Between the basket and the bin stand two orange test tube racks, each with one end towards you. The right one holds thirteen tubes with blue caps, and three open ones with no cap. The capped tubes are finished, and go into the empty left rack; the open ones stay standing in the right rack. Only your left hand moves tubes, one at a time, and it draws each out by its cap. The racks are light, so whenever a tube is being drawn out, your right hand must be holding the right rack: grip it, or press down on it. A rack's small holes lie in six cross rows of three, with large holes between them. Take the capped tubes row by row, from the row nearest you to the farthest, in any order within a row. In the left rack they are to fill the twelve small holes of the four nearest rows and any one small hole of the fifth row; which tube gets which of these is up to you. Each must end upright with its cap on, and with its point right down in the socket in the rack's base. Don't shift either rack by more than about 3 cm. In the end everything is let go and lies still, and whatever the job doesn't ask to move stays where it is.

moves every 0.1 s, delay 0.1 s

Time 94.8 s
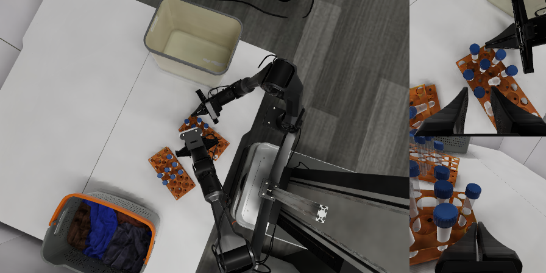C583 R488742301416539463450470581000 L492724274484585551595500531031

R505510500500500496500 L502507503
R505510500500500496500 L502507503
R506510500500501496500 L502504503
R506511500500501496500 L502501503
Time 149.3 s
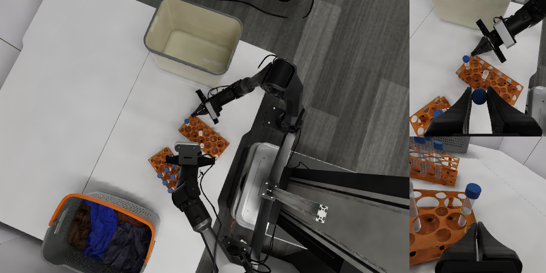C583 R488742301416539463450470581000 L490703262503576565600499497020

R505510500500500496500 L490491466503490501490
R505510500500500496500 L488492460503489501490
R506511500500501496500 L490491470503491501490
R506511500500500496500 L491492470503490501490
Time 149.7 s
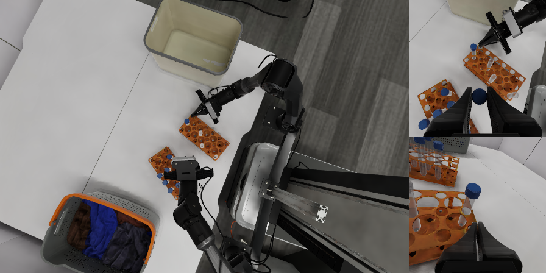C583 R488742301416539463450470581000 L487703252497575566600499506020

R505510500500500496500 L490493466503489501490
R505510500500500496500 L489495459503487501490
R505511500500501496500 L490494469503490501490
R506511500500500496500 L490496469502489501490
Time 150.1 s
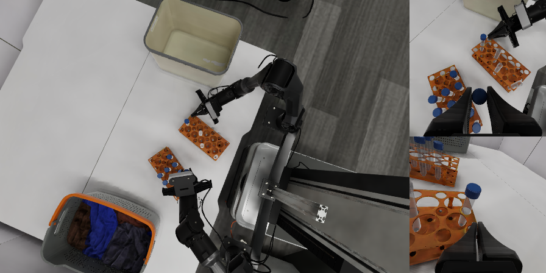C583 R488742301416539463450470581000 L485703241490575565599499516020

R506510499500500496500 L490497465502487501490
R505510499500500496500 L489499459502485501490
R505510500500501496500 L490498469502488502490
R505510500500500496500 L491507474502490502490
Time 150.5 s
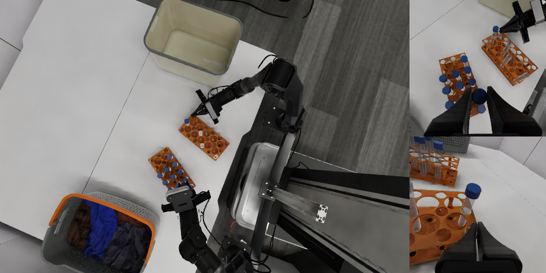C583 R488742301416539463450470581000 L482704228481575564595499530020

R505510499500500496500 L492515477502492502490
R506511499500500496500 L493518478502493502490
R506511500500500496500 L494512484502495502490
R505510500500500496500 L495509492502496503490
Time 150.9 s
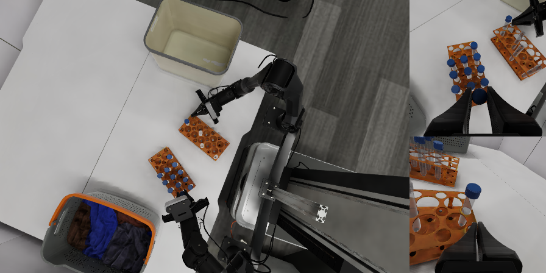C583 R488742301416539463450470581000 L481711222477575562593499537020

R505510500500501496500 L497508497503498503490
R505511500500501496500 L497508499503499502490
R505511500500500496500 L498507500
R505510499500500496500 L497507500
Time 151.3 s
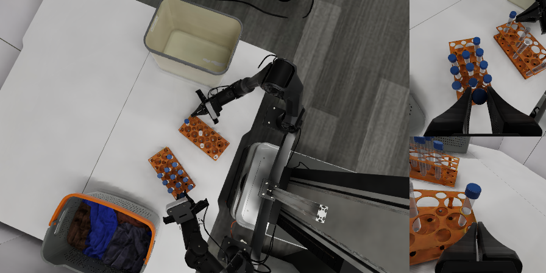C583 R488742301416539463450470581000 L481715220475574563593499538020

R506510499500500496500 L498507499
R506511500500500496500 L497507499
R505510500500500496500 L497507499
R505510500500501496500 L497506499
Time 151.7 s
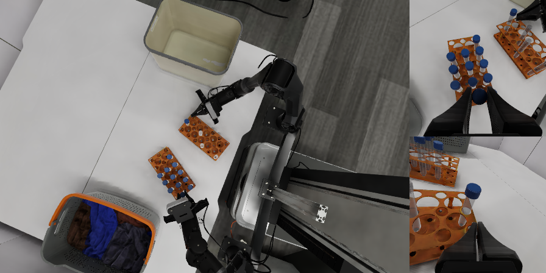C583 R488742301416539463450470581000 L481718220475574563593499538020

R506511500500500496500 L498503499
R506511499500500496500 L498500499
R505510499500500496500 L498499499
R505510500500501496500 L498499499
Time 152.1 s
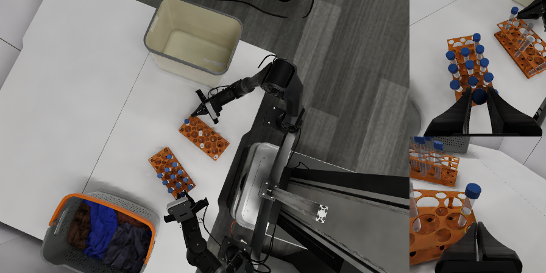C583 R488742301416539463450470581000 L480719220475573563592499538020

R505510500500500496500 L498499499
R505510499500500496500 L498499499
R505510499500500496500
R506511500500500496500
R506511500500500496500
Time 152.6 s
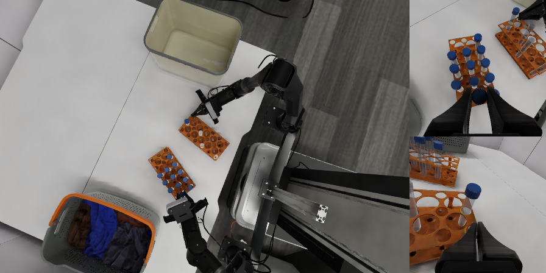C583 R488742301416539463450470581000 L480719220474573563592499539020

R505511500500500496500
R505510499500500496500 L501505499
R506510499500500496500 L502510498
R506511500500500496500 L501523499
R505511500500500496500 L500535500
R505510500500501496500 L499530500
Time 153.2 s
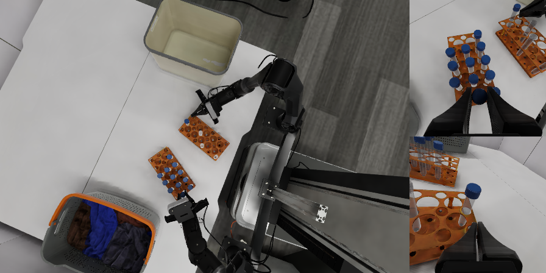C583 R488742301416539463450470581000 L480723220474573563592499539020

R506511500500500496500 L499526500
R506511499500500496500 L499523501
R505510499500500496500 L500519501
R505510500500501496500 L500514501
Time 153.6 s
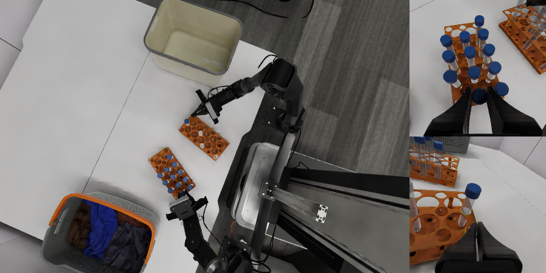C583 R488742301416539463450470581000 L480733219473573563592501539020

R505510500500500496500 L501506501
R505510499500500496500 L501503501
R505510499500500496500 L502501501500500500514
R506511500500500496500 L502501501500500500511
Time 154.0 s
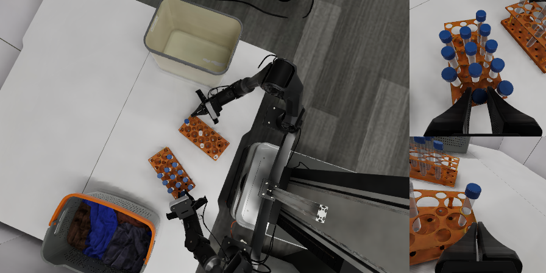C583 R488742301416539463450470581000 L480734219472573563592501540022

R506511500500500496500 L502502501499501499507
R506511500500500496500 L502501502
R505510500500500496500 L503500502
R505510500500501496500 L502499503
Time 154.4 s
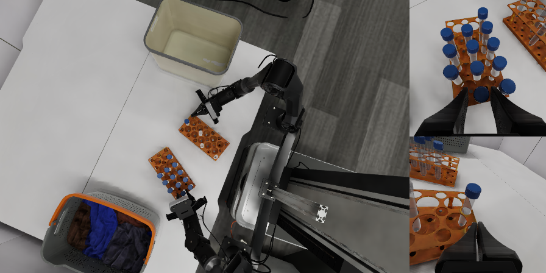C583 R488742301416539463450470581000 L479735219472574562592501540031

R505511500500501496500 L501486503
R506511499500500496500 L501474503
R505510499500500496500 L503466520501504500500
R505510499500500496500 L504463537500507500500
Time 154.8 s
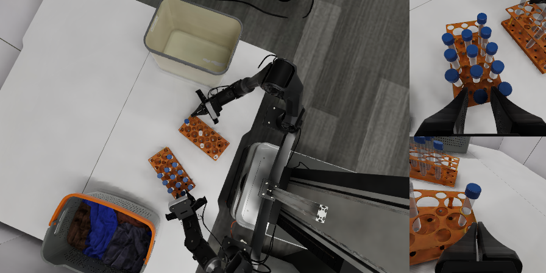C583 R488742301416539463450470581000 L479731220473574562592501540031

R505510500500500496500 L505473546499507499500
R506511500500500496500 L504485545498506499500
R506511500500500496500 L504495542497505498500
R505510500500500496500 L503498531498504499500
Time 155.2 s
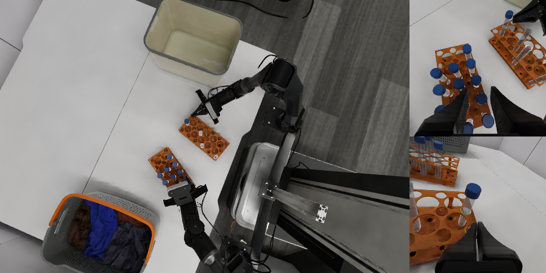C583 R488742301416539463450470581000 L481722236479574564595500531031

R505510500500501496500 L503498532498503499500
R506511500500501496500 L503498536498503500500
R506511499500500496500 L503497542498503499500
R505510499500500496500 L502498532
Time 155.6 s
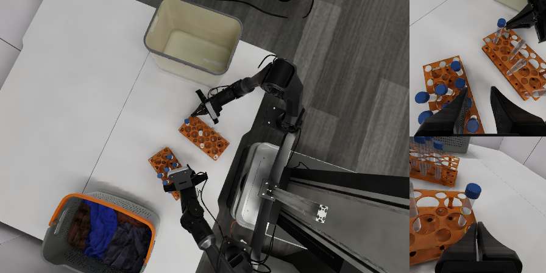C583 R488742301416539463450470581000 L481722248482576563596500527031

R505510500500500496500 L502498532499502500500
R505510500500500496500 L502499536499502500500
R505510500500500496500 L502498542498503500500
R505511500500500496500 L502498533
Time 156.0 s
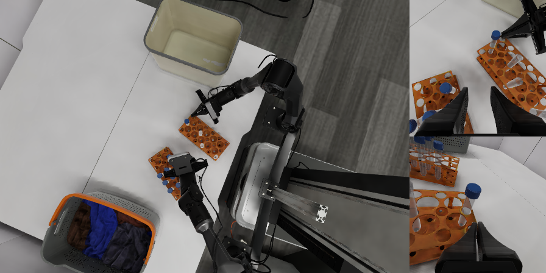C583 R488742301416539463450470581000 L482722260485577562597500524031

R506511500500501496500 L502499532
R506510500500500496500 L502500536499502500500
R505510500500500496500 L502499542499502500500
R505510499500500496500 L502499532
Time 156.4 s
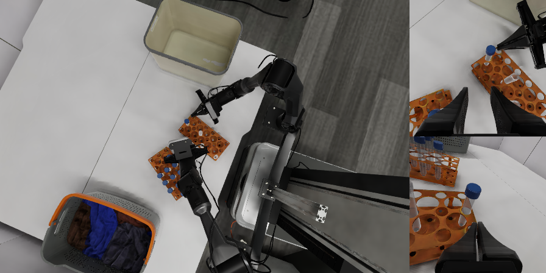C583 R488742301416539463450470581000 L482723272487579560598499522031

R506511500500500496500 L502500532498501500500
R506511500500500496500 L502501532
R505510500500500496500 L502501533
R506510500500500496500 L503500528499501501500
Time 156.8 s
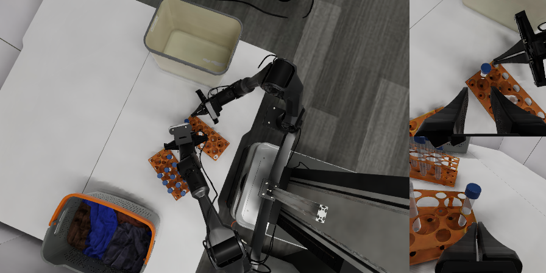C583 R488742301416539463450470581000 L482724283488580559598499521031

R506511500500500496500 L502499522
R505511500500501496500 L501500517
R505510500500500496500 L501501514
R505510499500500496500 L501501512
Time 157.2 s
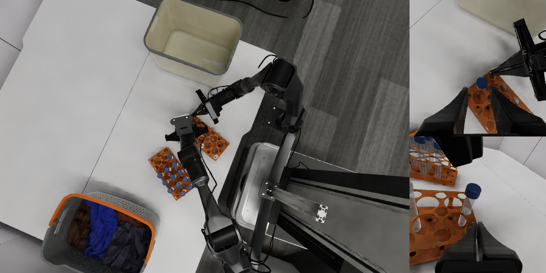C583 R488742301416539463450470581000 L483725289488581558598500520031

R506511499500500495500 L501501511
R506511500500500496500 L501500510
R506511500500500496500 L501499510
R506510499500500496500 L501499510500501501500
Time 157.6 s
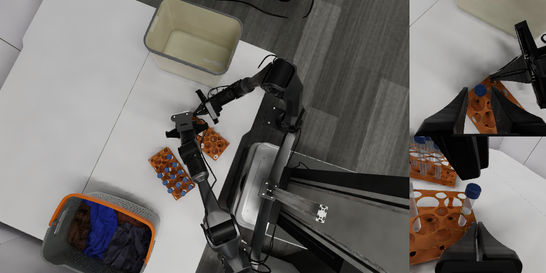C583 R488742301416539463450470581000 L483727292488581558598500521031

R505510500500501496500 L501498508
R505511500500500496500 L500498504
R505510500500500496500 L500497502
R506510499500500496500 L500496502
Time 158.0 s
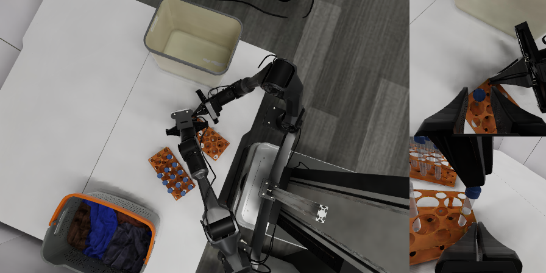C583 R488742301416539463450470581000 L483728294489581557598500520031

R506511500500500496500 L500495502
R505511500500500496500 L500495502
R505510500500500496500 L500496502
R506511500500501496500 L501497501
R505510500500500496500 L501498501
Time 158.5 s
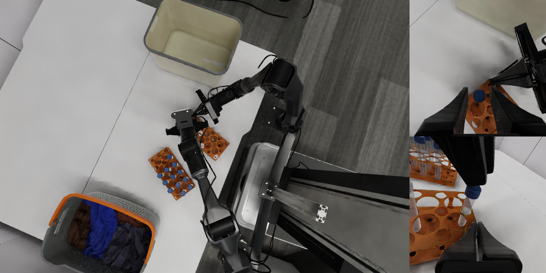C583 R488742301416539463450470581000 L483728294488581557598501520031

R505510500500500496500 L500498501
R505510499500500496500 L500498501
R505511500500500496500 L499498500
R506511500500500496500
R505510500500500496500 L499508500
R505510500500500496500 L499518500
R506511500500500496500 L499522500
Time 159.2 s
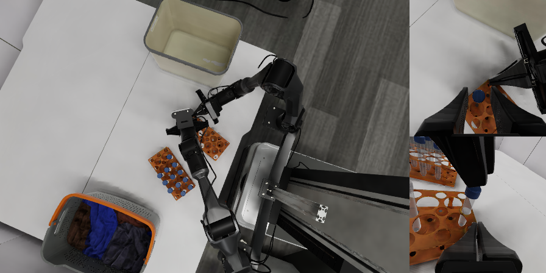C583 R488742301416539463450470581000 L483729294488581558598501520031

R506511500500500496500 L500524500
R505510500500500496500 L500518500
R505511500500500496500 L500511500
R506511500500500496500 L501507500
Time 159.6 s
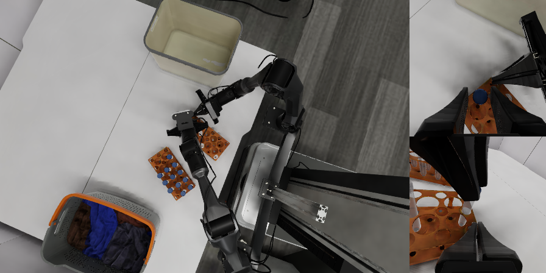C583 R488742301416539463450470581000 L483733294487581558598501520031

R506510500500500496500 L500505500
R505510499500500496500 L500505500
R506511499500500496500 L501505500
R506511500500500496500 L500505499500500499482
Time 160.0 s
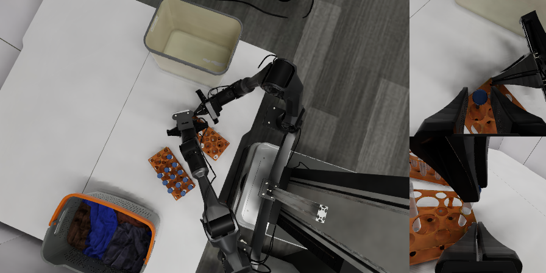C583 R488742301416539463450470581000 L483734294487581558598501520031

R505510500500500496500 L500504499500500499482
R505510500500501496500 L499502499500500499491
R506510499500500496500 L499502499500500500493
R506511499500500496500 L500502499499499500493
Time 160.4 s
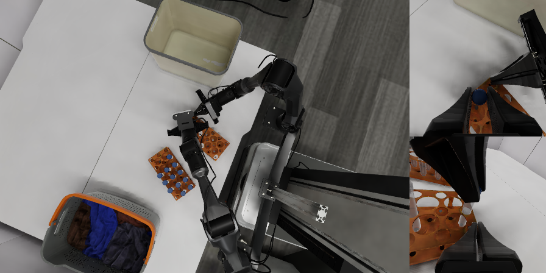C583 R488742301416539463450470581000 L483734294488580558598500519020

R505510500500500496500 L500502499499499500493
R505510500500500496500 L499490499
R505510500500500496500 L499479498
R506511499500500496500 L499457499
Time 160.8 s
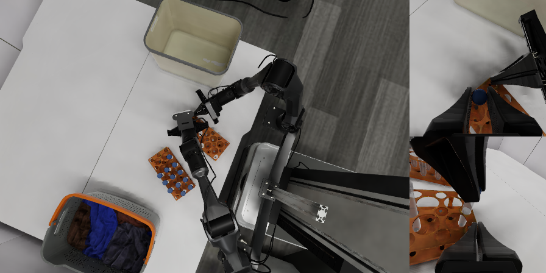C583 R488742301416539463450470581000 L483733294488581557598500520020

R506511500500500496500 L499438500
R505511500500500496500 L499424499
R505510500500501496500 L499420497
R506510500500501496500 L498439482501498500490
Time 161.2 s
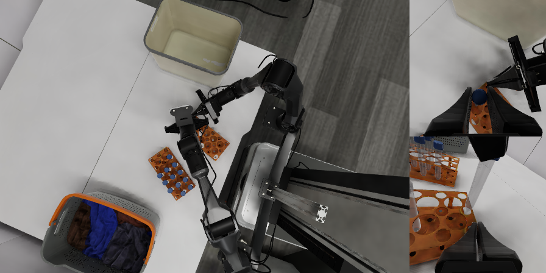C583 R488742301416539463450470581000 L483717295489581557598500519020

R506511499500500496500 L496460468500496500490
R505510499500500496500 L493477460499495500490
R505510500500500496500 L491483457500493500490
R505510500500500496500 L491482457502492501490
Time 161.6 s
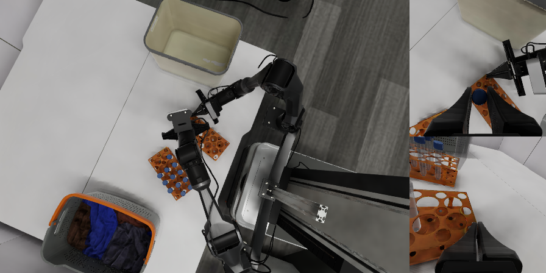C583 R488742301416539463450470581000 L483706286488582555597499522020

R505510500500500496500 L491482458503492502490
R505511500500500496500 L492484472503494502490
R505510500500500496500 L492486472503494502490
R505510500500500496500 L492487467503493502490
